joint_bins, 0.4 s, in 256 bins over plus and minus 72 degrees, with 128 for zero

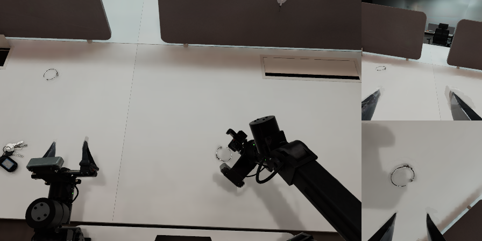R joints 26 74 53 -38 -5 -117, 286 -149 114, 39 30 -87, 48 74 47, 34. L joints 1 1 4 1 -2 -7, 244 312 199, 100 5 3, 5 -99 14, 86. Camera -2 17 875, 44 0 -90, 3 -100 1

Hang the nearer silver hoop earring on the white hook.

134 160 157 105 127 74 78 128 128 128 128 128 128 255
